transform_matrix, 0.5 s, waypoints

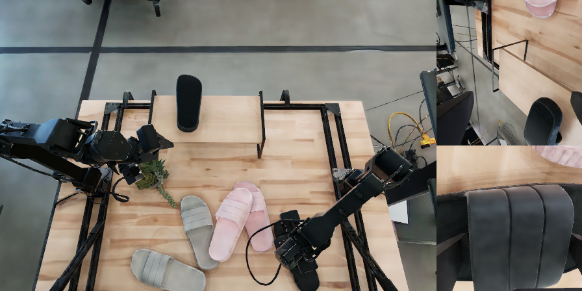R -191 -234 43, 0 0 -100, 96 26 0, 79. L 7 167 354, 28 -73 -62, -7 63 -77, 79. Camera -303 15 1047, 43 0 -90, 0 -100 0
right matrix: -0.263 0.965 -0.001 -0.191 0.965 0.263 0.002 -0.234 0.002 0.000 -1.000 0.043; gripper: 0.079
left matrix: -0.957 -0.073 0.282 0.007 -0.263 0.633 -0.728 0.167 -0.126 -0.771 -0.624 0.354; gripper: 0.079

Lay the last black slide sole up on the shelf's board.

right matrix: -0.259 0.966 0.001 -0.191 0.966 0.259 -0.005 -0.234 -0.005 -0.001 -1.000 0.038; gripper: 0.035
left matrix: -0.956 -0.073 0.282 0.007 -0.263 0.633 -0.728 0.167 -0.126 -0.771 -0.624 0.354; gripper: 0.080
